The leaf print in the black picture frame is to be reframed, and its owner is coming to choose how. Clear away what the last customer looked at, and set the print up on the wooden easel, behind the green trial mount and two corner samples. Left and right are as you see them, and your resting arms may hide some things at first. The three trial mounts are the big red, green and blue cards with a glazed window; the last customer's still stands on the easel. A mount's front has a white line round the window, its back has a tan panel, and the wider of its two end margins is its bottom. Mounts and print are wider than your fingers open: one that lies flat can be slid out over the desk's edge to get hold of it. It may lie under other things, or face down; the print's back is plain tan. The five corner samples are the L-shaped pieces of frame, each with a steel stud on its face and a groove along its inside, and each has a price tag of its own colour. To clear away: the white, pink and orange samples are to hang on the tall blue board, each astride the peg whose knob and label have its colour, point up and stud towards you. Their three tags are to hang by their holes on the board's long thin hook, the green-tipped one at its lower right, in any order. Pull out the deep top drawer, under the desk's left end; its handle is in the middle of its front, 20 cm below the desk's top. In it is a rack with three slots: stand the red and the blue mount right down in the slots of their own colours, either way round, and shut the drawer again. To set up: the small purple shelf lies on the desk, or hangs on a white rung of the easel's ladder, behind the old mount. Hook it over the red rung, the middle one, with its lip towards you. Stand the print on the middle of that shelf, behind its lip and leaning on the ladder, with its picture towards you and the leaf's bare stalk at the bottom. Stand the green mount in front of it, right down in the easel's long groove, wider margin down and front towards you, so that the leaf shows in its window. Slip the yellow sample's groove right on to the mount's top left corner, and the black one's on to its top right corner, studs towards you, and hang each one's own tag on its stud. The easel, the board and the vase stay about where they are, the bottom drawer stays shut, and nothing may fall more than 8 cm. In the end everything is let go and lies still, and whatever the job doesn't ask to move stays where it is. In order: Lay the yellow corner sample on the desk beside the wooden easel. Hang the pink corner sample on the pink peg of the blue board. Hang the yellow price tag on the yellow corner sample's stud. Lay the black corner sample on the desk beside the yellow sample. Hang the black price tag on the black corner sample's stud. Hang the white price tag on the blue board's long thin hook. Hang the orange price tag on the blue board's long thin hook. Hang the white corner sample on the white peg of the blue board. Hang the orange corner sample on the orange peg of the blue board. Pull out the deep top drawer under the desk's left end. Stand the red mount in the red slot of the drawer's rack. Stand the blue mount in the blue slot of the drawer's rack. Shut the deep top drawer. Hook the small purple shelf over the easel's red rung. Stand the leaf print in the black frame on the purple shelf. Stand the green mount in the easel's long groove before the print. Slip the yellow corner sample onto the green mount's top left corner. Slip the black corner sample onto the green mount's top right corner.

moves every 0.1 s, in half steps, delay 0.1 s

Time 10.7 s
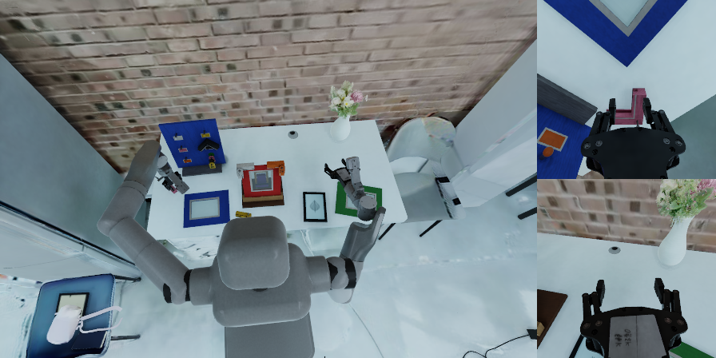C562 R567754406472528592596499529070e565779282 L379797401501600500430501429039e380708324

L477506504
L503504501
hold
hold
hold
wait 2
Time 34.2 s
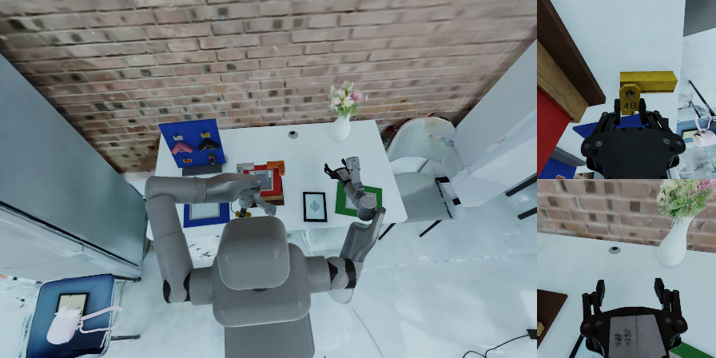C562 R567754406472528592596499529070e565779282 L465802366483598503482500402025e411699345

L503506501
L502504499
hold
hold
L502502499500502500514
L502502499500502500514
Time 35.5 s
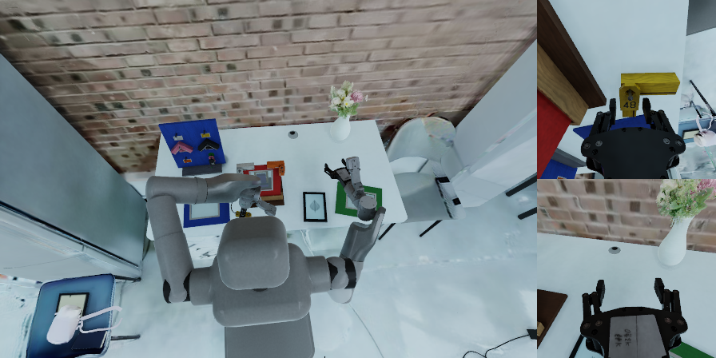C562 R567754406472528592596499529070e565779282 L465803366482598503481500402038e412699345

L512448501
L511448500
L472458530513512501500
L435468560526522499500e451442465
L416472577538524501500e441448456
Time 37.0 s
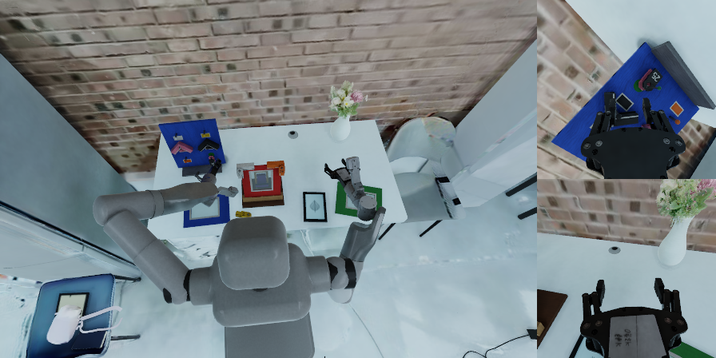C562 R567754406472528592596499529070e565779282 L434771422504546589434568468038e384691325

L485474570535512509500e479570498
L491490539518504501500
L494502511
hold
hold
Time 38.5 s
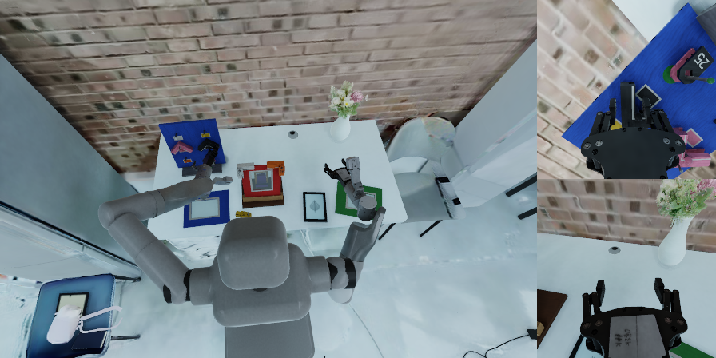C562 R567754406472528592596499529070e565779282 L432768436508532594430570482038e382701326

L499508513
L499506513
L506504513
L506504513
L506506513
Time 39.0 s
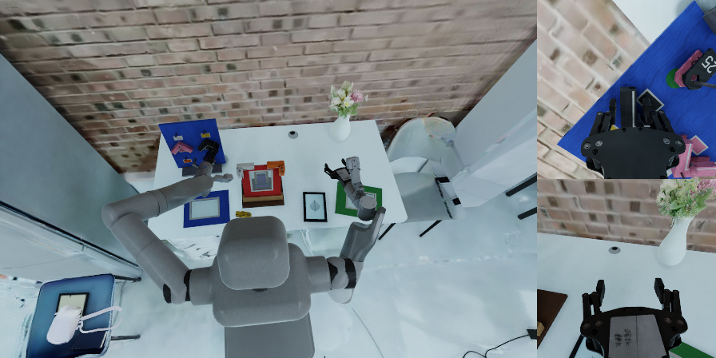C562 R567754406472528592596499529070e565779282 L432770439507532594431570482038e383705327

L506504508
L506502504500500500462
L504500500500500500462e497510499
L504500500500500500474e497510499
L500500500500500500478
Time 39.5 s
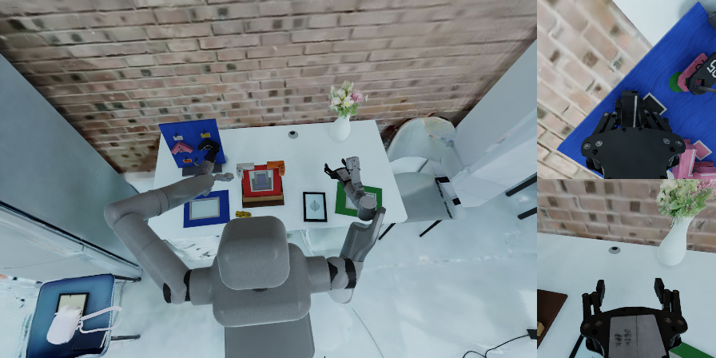C562 R567754406472528592596499529070e565779282 L432770440507532594431570482022e384706328

L500500500500500500478
L500500500500500500478
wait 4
L500492500
L499484503
L502482490
L504486479
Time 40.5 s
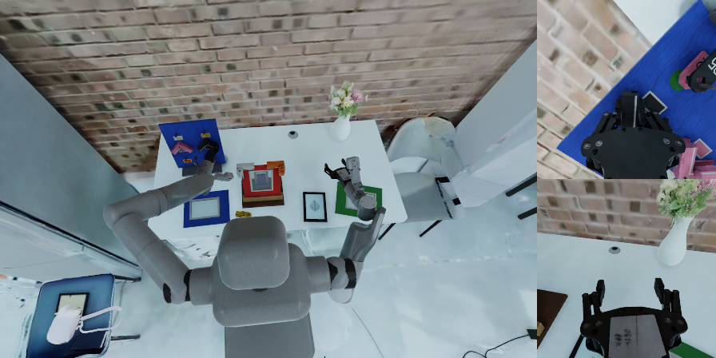C562 R567754406472528592596499529070e565779282 L432768440507532594431570481022e383705327

L504492470
L504494470
L504494470
L504492470
L502492471
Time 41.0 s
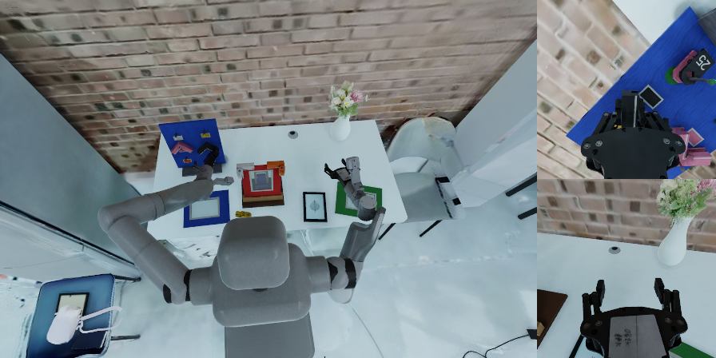C562 R567754406472528592596499529070e565779282 L433768432507533594431570481022e380704323

L505492472e485506481
L507512451486498493490e479508472
L509534432470494483490
L527542424463490477490
L544538428461488476490
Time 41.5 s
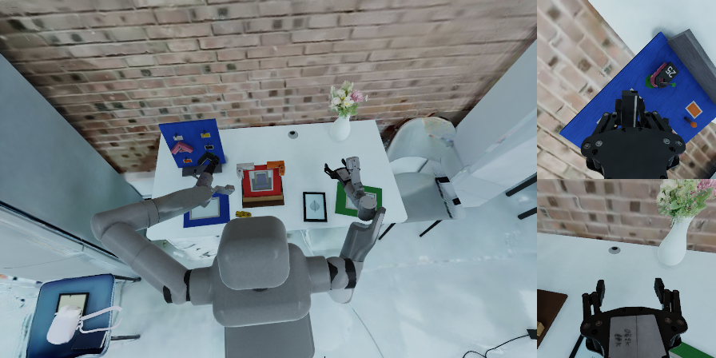C562 R567754406472528592596499529070e565779282 L435774418507549587439571465022e376704319

L560540423455486474490
L564542417454484475490
L568534413454486477490
L564532408453486477490e508520514
L557522413457486482490e508522512
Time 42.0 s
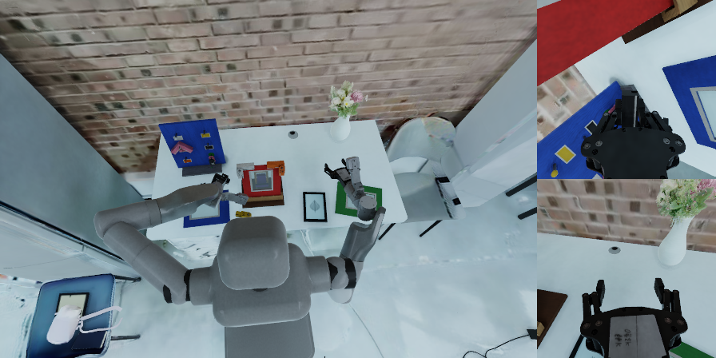C562 R567754406472528592596499529070e565779282 L448785396509580560463558428022e378706321

L553516417460488485490
L561510425465492485490
L565506434467492486490
L577506446468492488490
L588506461471492489490
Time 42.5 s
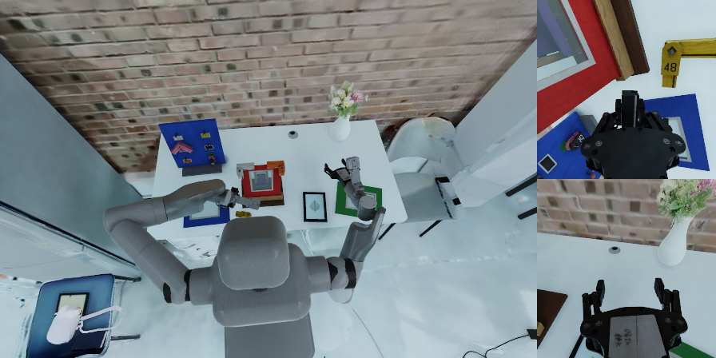C562 R567754406472528592596499529070e565779282 L463788377516594531477534409022e383710327

L594506469474494490490
L593508472472494491490
L587512474474492492490
L584516478477492493490
L573528476480494494490
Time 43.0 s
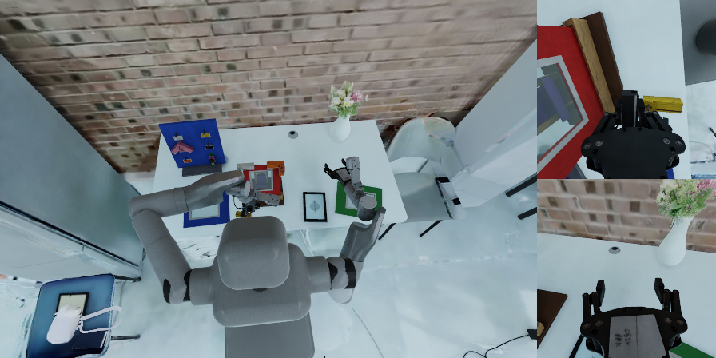C562 R567754406472528592596499529070e565779282 L485791370522597510486513402022e396717337

L560536478480494494490
L546546480482494495490
L537552484485494496490
L523552488490496498490
L512548492
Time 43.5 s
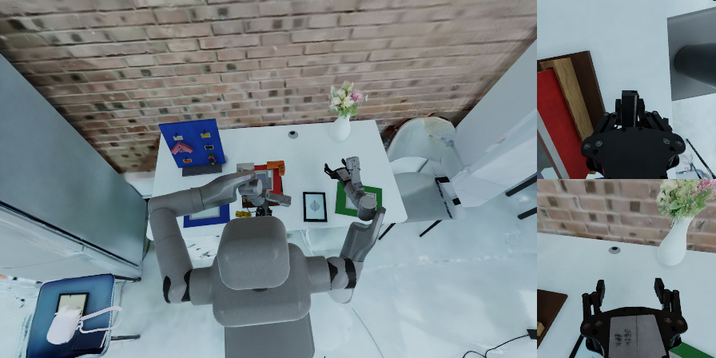C562 R567754406472528592596499529070e565779282 L495801366526597499492501400022e405725341

L505528496
L502510495
hold
hold
L502506499
L502510499
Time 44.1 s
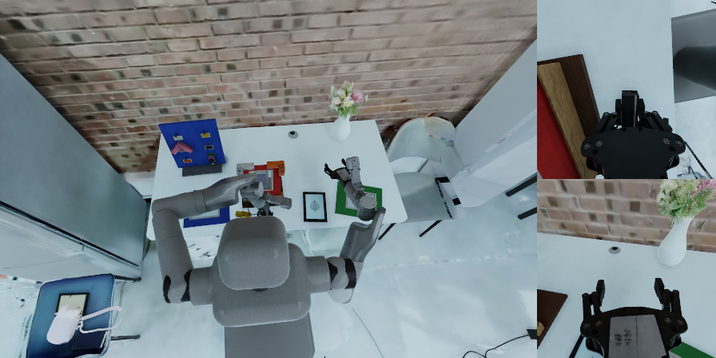C562 R567754406472528592596499529070e565779282 L496806366526597498492500400022e406729340

L501510497
L501510497
L502514499
L500500500
L500500500
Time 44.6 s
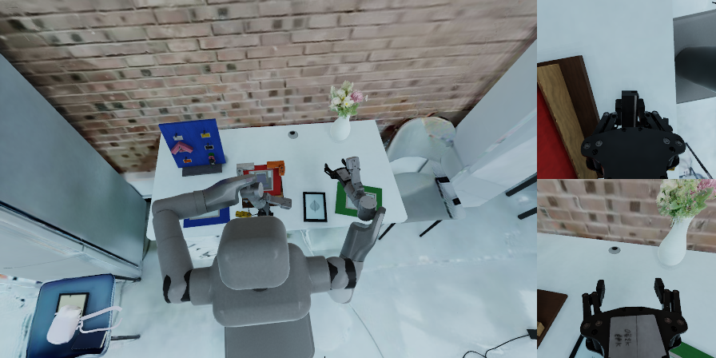C562 R567754406472528592596499529070e565779282 L496807366526596498492500400022e406730340

L499500498
hold
L499500498500500500514
L499500498500500500514
L500500500500500500511
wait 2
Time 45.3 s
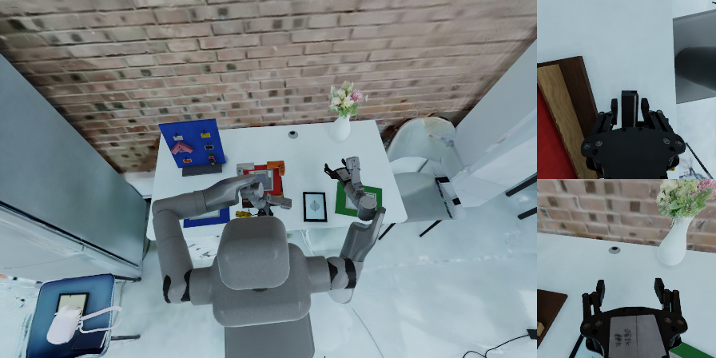C562 R567754406472528592596499529070e565779282 L496807366526596498492500400033e406729340

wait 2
L494480501
L489462500
L486448504
L486448504
L460452509508490488500
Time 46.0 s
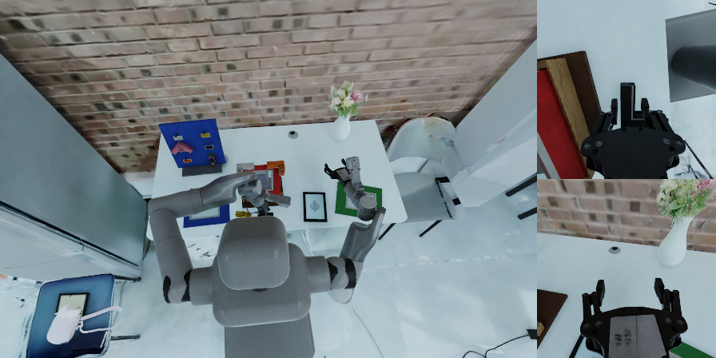C562 R567754406472528592596499529070e565779282 L494799366526596497492499400033e400727336

L434454514513480475500
L412470519515468469508
L414480523517462470508e392526386
L408490524520458471506e405522371
L400494527523454474500
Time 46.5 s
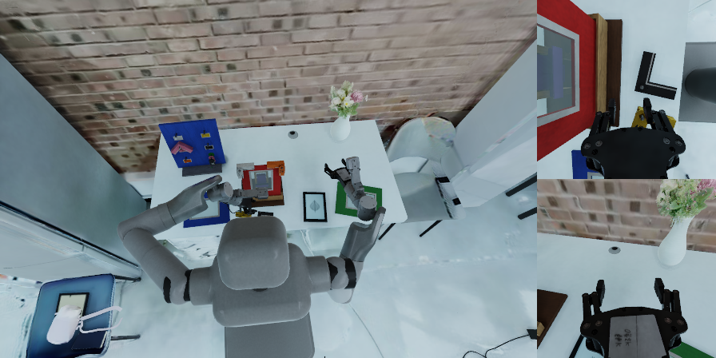C562 R567754406472528592596499529070e565779282 L477791372546587520517513402040e381730319

L405506538523452474500
L413516550523452474500
L421520559522450475500
L427522563522450475500
L434520567522452475500
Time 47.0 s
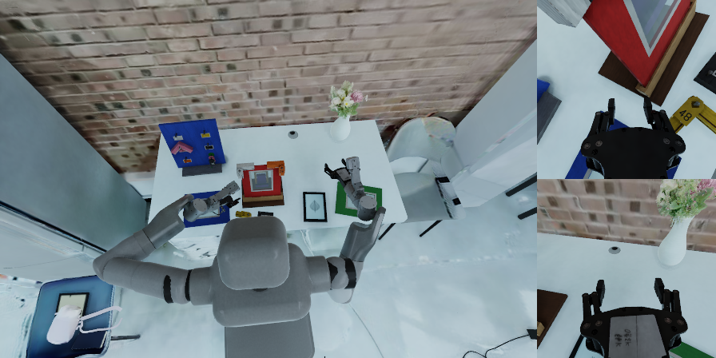C562 R567754406472528592596499529070e565779282 L454791389546562564565525428041e370734294

L435522566522452475500
L440518566522450475500e521554484
L445518562520450476500e530566489
L446514559521450473500
L446514555521452473500
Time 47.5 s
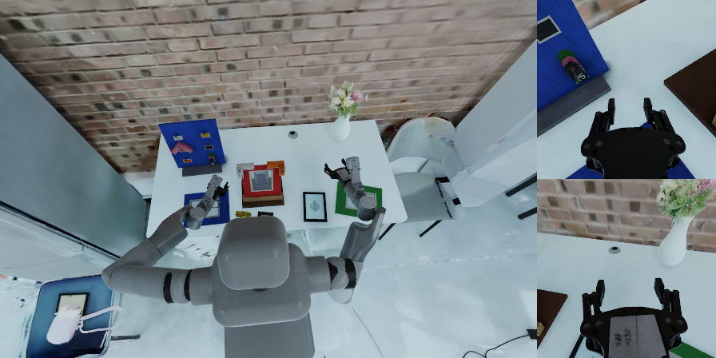C562 R567754406472528592596499529070e565779282 L437793407521537591594518471041e374745290

L449510551520456476500
L454504549519458478500
L467496550518462481500
L480494548518466481500
L493496529510480489500
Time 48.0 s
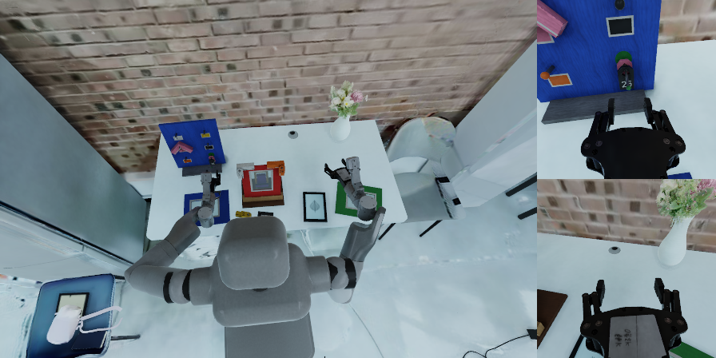C562 R567754406472528592596499529070e565779282 L426793420491519598600501509041e384758293

L503498512503494497500e519516503
L502496504
hold
hold
hold
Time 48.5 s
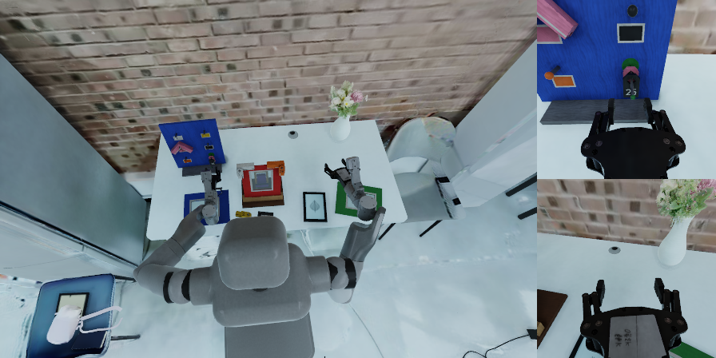C562 R567754406472528592596499529070e565779282 L426793422488518598599500512041e389762295

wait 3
L501506522
L503512545499502503500
L500506544
L496500530
L497502523
L498500525
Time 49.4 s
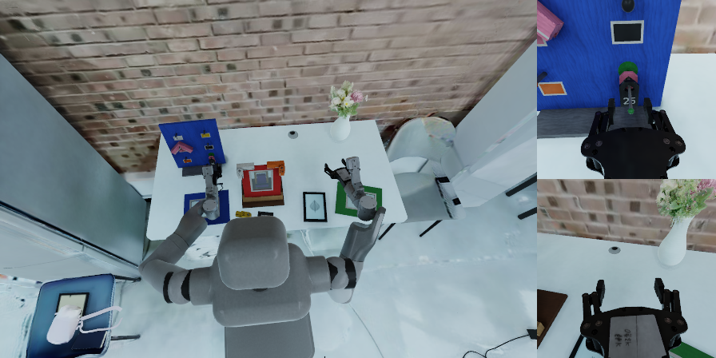C562 R567754406472528592596499529070e565779282 L426795429489518598599501511041e392763299

L500498515502500499460
L501496506502500499460
L501498502500500500471
L501498502500500500475
L501498502500500500475
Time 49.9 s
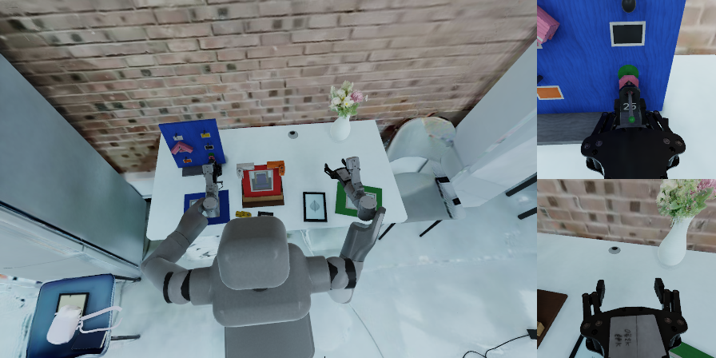C562 R567754406472528592596499529070e565779282 L426795431489518598599501511025e393763300

L501498502500500500475
L502496490
L504496479
L501498482
L499500483
L499496483
L501498482
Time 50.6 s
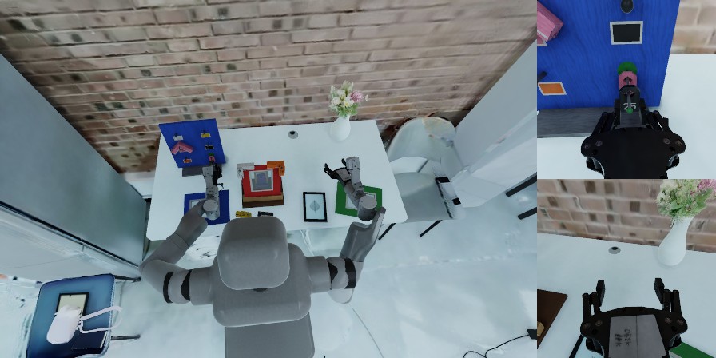C562 R567754406472528592596499529070e565779282 L426795427489518598599501511025e392763298

L500498489e501506487
L500498489e501506487
L501498488
L502498486
L498498486
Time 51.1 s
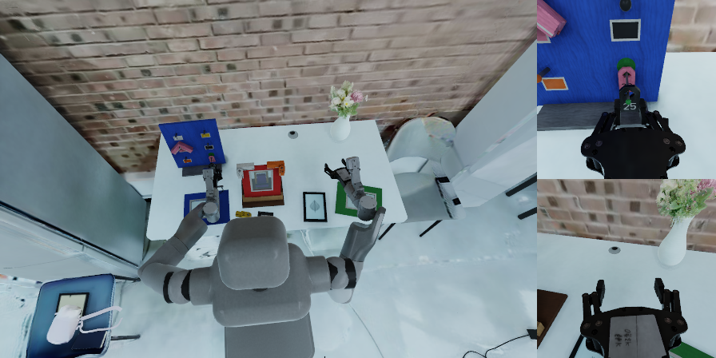C562 R567754406472528592596499529070e565779282 L427795424489518598599501511025e391763296

L498498490
L498496496
hold
hold
hold
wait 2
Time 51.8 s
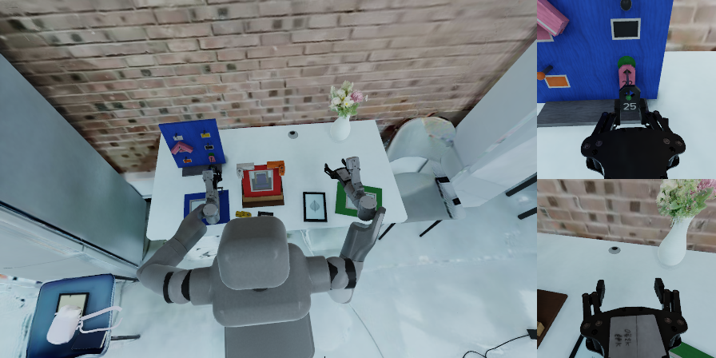C562 R567754406472528592596499529070e565779282 L427794423489518598599501511025e390763294

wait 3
L499500498
L499500494
L500500491
L501502488
L501502488
L504502479
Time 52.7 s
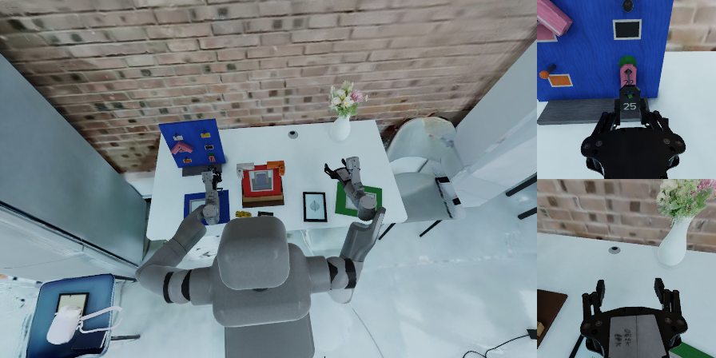C562 R567754406472528592596499529070e565779282 L427794421489518598599501511025e389763293

L505502472
L505502467
L504504465
L514488472509508509490
L521474479516518521490
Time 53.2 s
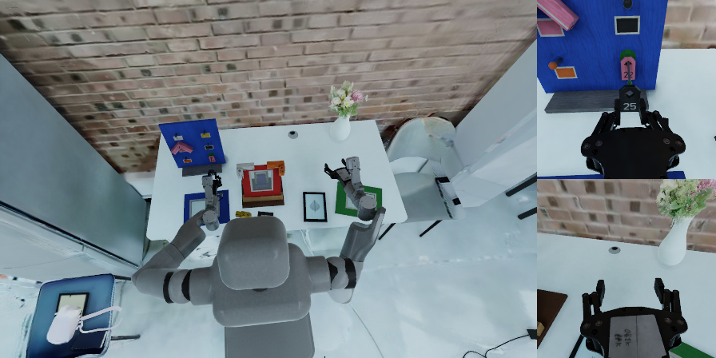C562 R567754406472528592596499529070e565779282 L428792414490515598599504509025e386761289

L527468481521524528490
L527466481522524530490
L528470479523526531490
L526468480524526533490e481484487
L524470476527528536490e482482488
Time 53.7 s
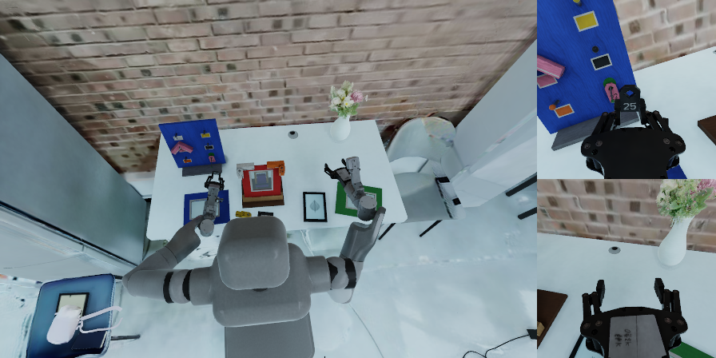C562 R567754406472528592596499529070e565779282 L436782409512493599595531490025e381756287

L526470471530530537490
L526478469528532538490
L528476470531532539490
L525480472531532539490
L525484472531532539490
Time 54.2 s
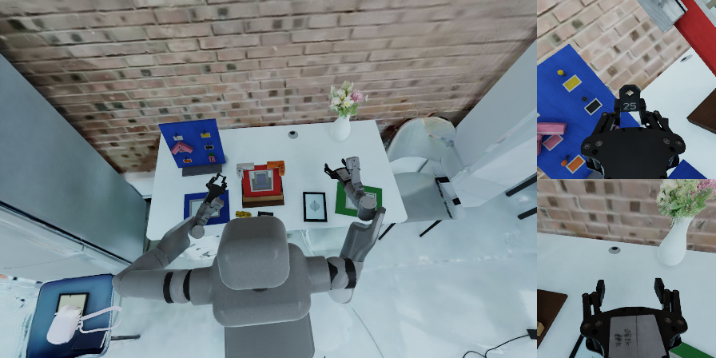C562 R567754406472528592596499529070e565779282 L445774401546476585573565479025e377751287

L523488472531532539490
L525490472532534536490
L523496474533534535490
L522500477533532535490
L529504476533532534490
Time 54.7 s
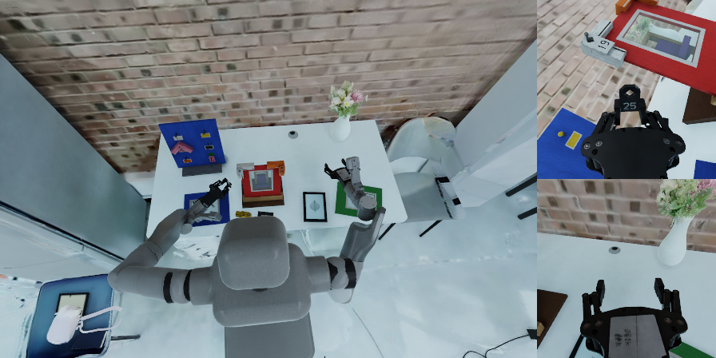C562 R567754406472528592596499529070e565779282 L452773392576475560543589483025e376748290

L531506475533534534490e512506527
L531508475533534534490
L528502479533532534490
L530502478533534534490
L531504475533536534490
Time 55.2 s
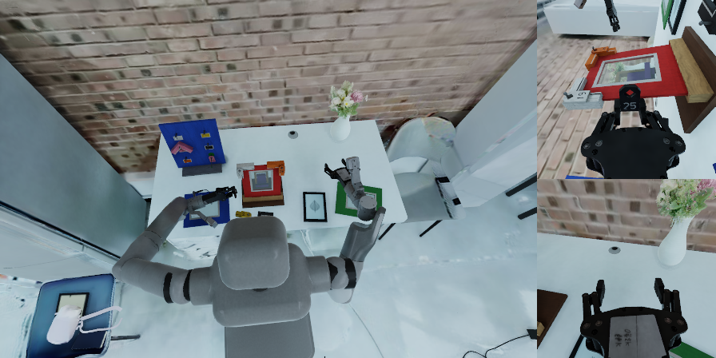C562 R567754406472528592596499529070e565779282 L460776383597493523506600506025e378747299

L535508476533536534490
L535506476534536533490
L536508473534536531490
L537508470534536531490
L540512467534536533490e504464542
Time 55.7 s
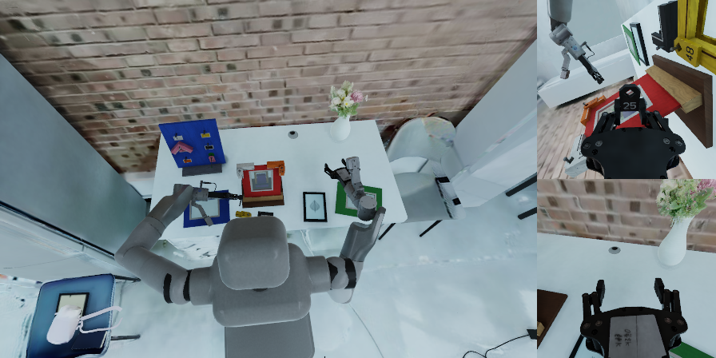C562 R567754406472528592596499529070e565779282 L468781375597522493482591537025e379741309

L540512467536536532490e503460540
L537516466537538534490
L537516466536538532490
L538514468536538532490
L538516468536538532490
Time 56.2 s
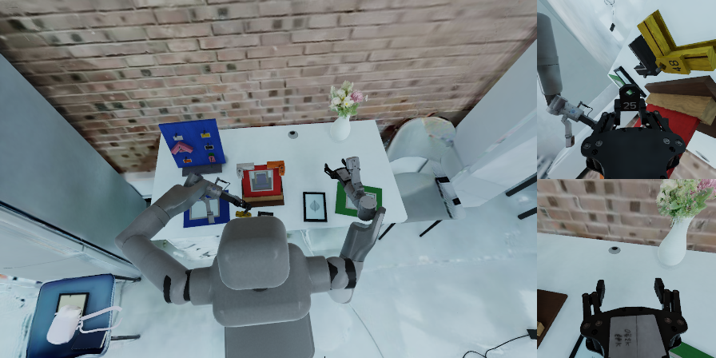C562 R567754406472528592596499529070e565779282 L477786366580555476475567570025e382734318

L541514475536536532490
L540516482536536532490
L540514491537538534490
L538512501537536534490e549442566
L534510507534534531490e552434562
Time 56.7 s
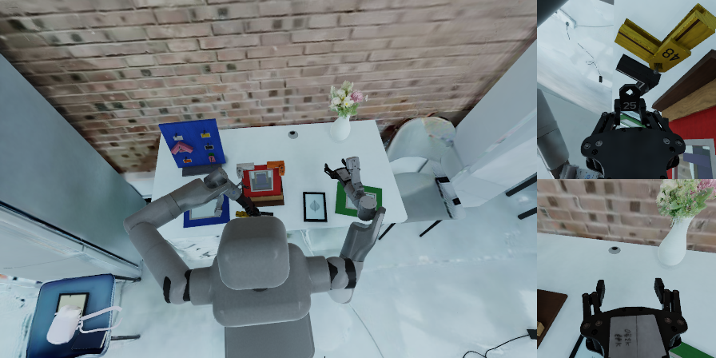C562 R567754406472528592596499529070e565779282 L484791363553581477484537592025e388728329

L525512511533530529490
L521516513532528527490
L524518509529528526490e561444543
L521518508527526525490e564438541
L516518511527524525490
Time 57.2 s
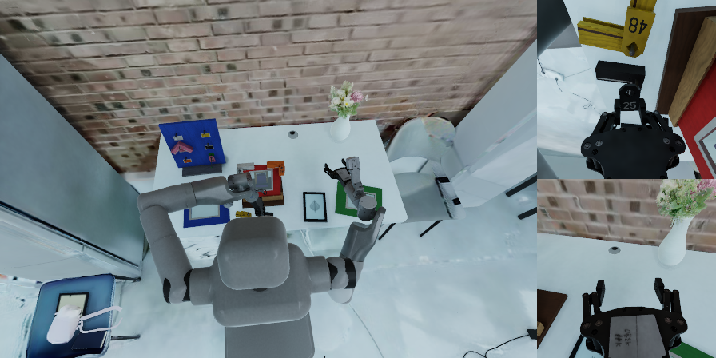C562 R567754406472528592596499529070e565779282 L490796366524597493505506600025e402715341

L509510505515514515490
L505502498504506505490
hold
hold
hold
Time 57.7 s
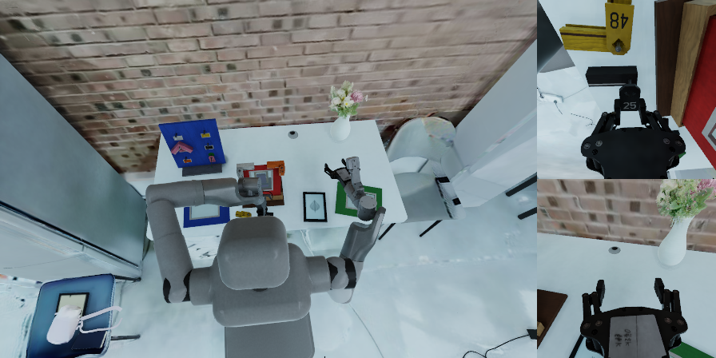C562 R567754406472528592596499529070e565779282 L491797366518598498511500599025e408710344

L505500502
L507500501499500498490
L505506502
L503512501e508478503
L503510501e508470503
L496506506
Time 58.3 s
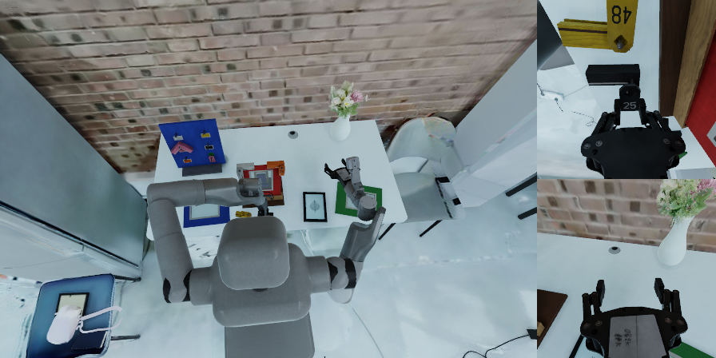C562 R567754406472528592596499529070e565779282 L492799366519598497511501599025e409709344

L500510504
L501508502
L503510501e505488502
L503514501e508488503
L500508504
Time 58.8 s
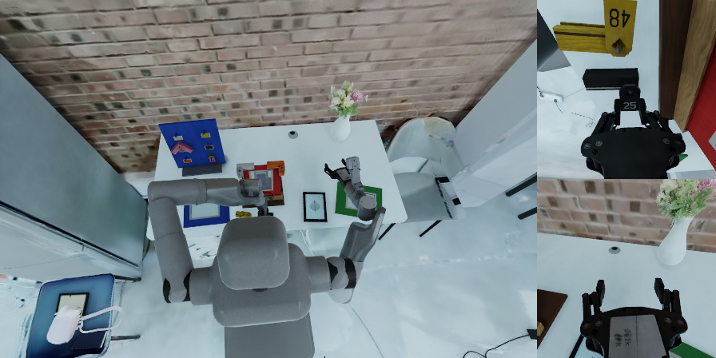C562 R567754406472528592596499529070e565779282 L492801366519598498511500599025e410707345

L499506503
L502508504
L501510502
L502512499
L502508499e504492500
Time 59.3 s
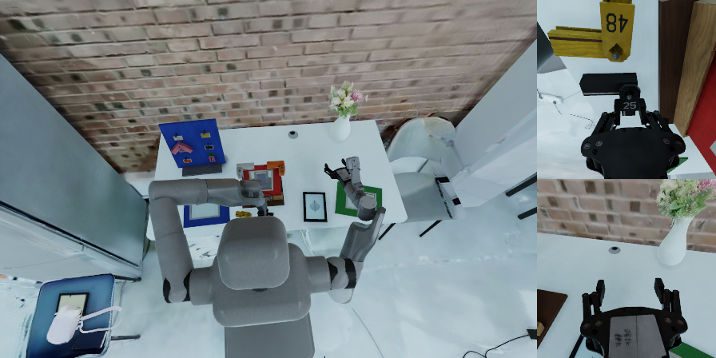C562 R567754406472528592596499529070e565779282 L492803366518598498511500599025e411706345

L503504501e504488500
L500500504
hold
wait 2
L501500502501500497514
L501500502501500497514
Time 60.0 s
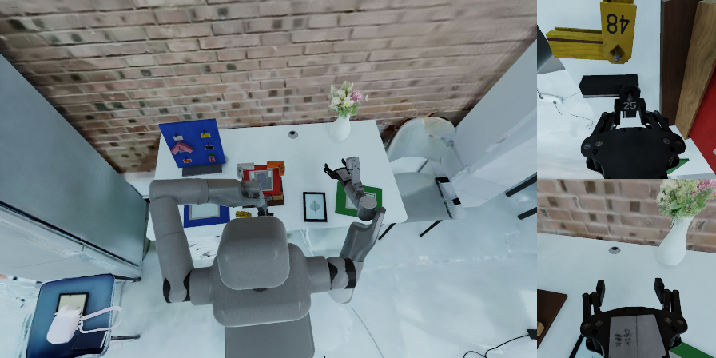C562 R567754406472528592596499529070e565779282 L493803366519598498511500599026e412706345

L498500501500498500512
hold
hold
hold
hold
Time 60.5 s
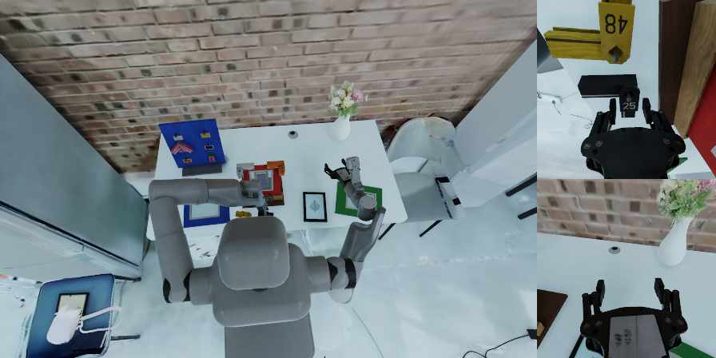C562 R567754406472528592596499529070e565779282 L492803367519598498510500599037e411705345

L497480499
L494462501
L491448504
L489448505
L488450516503484492500e471470484
L487450530505468487500e455486478
